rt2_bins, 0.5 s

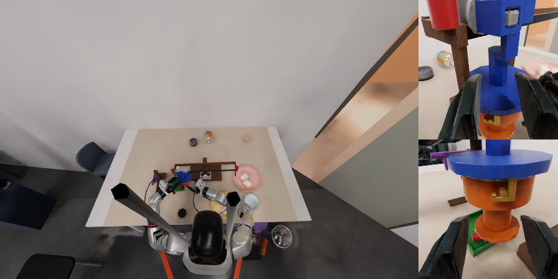R 337 134 123, 46 88 -14, 89 -46 4, 47. L 330 192 194, 72 -68 8, -69 -72 4, 30. Camera -71 -6 1077, 63 2 -78, 3 -100 0

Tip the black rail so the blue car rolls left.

0 135 139 125 126 129 129 109 138 118 128 125 129 132 159
